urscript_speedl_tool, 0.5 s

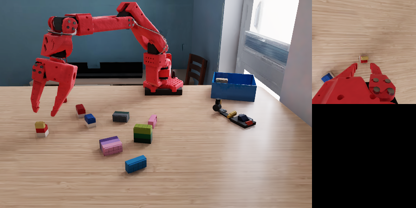R -205 185 428, -23 94 -25, -97 -24 3, 25. Camera 238, 0 38 92, 100 0 0

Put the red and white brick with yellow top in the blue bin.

speedl(in_tool([0.005, -0.004, 0.006, -0.01, 0.01, 0.00]), a=5)
rq_move(199)
